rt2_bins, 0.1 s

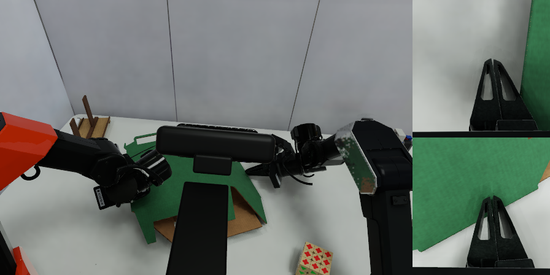R 406 -96 24, 7 90 -43, 100 -8 0, 0. L 255 227 61, 53 36 -77, 56 -83 -1, 0. Camera -154 -37 593, 77 10 -63, 13 -99 0

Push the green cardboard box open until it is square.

0 128 129 128 128 128 128 255 129 125 131 128 128 128 255
